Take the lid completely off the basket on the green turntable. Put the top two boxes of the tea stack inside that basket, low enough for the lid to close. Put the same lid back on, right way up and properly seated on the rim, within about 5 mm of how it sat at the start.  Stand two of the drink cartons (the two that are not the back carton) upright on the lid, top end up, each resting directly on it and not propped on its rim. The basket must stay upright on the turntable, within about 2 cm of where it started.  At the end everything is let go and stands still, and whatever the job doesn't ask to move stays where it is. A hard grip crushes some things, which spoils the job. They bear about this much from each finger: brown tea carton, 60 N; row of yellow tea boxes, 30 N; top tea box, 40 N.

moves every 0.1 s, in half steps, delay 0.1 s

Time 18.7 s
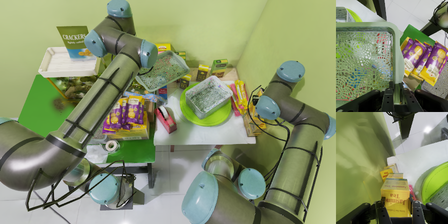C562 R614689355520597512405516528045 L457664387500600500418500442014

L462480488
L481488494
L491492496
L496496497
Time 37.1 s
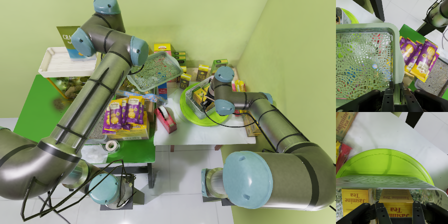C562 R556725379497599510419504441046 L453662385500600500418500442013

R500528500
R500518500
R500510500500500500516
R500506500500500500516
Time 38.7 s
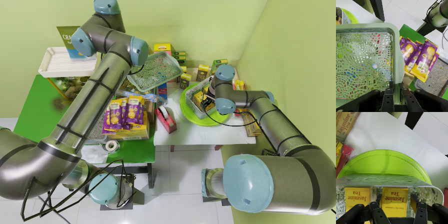C562 R556720378497599510419503441064 L453662385500600500418500442013

R500446500500500500505
R500448500
R500460500
R500470500
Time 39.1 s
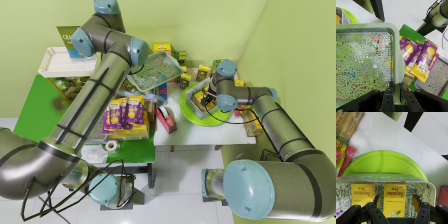C562 R556714378497599510419503441069 L453662385500600500418500442013

R500482500
R500488500
R500492500
R500494500
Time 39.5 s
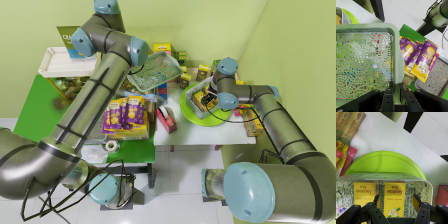C562 R556712378497599510419503441069 L453662385500600500418500442013

R500494500
hold
hold
hold
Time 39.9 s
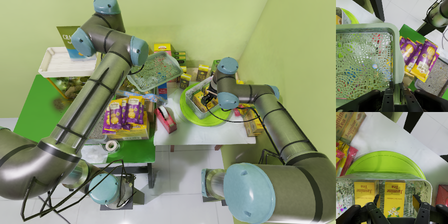C562 R556711378497599510419503441069 L453662385500600500418500442013

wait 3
R503498510500498500500
R508486534499490498500
R520470571498478496500
R532454612496464496500
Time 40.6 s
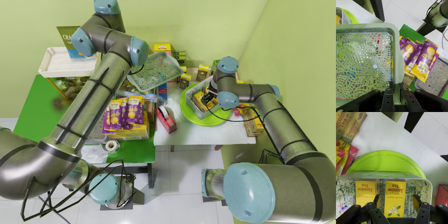C562 R556710381497599510421504439069 L453662385500600500418500442013

R547440651495452494500
R560434682492440493500
R571432704492432493500
R579438715489428492500
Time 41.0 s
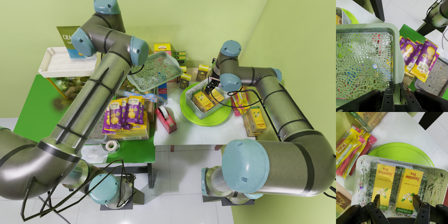C562 R562703399498600507435504424069 L453662385500600500418500442013

R584448713490426494500
R585460701490430494500
R581472679491436496500
R572482647492446497500
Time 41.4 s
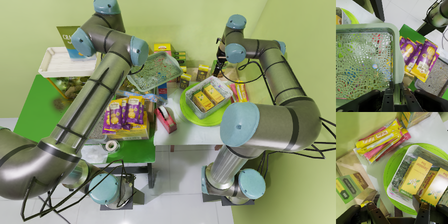C562 R571696424499600503461502408069 L453662385500600500418500442013

R557492608494458496500
R539498568495472498500
R524500539497484499500
R514502520497492499500
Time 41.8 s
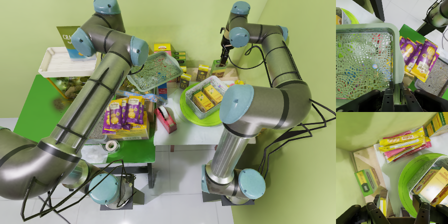C562 R577695437500600500476500403069 L453662385500600500418500442013

R509502509
R504502504
R504504503
R503504501
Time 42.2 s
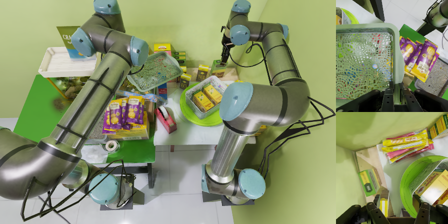C562 R578695438500600500478500402069 L453662385500600500418500442013

hold
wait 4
L530516512
L614558535
L731618550501500497490
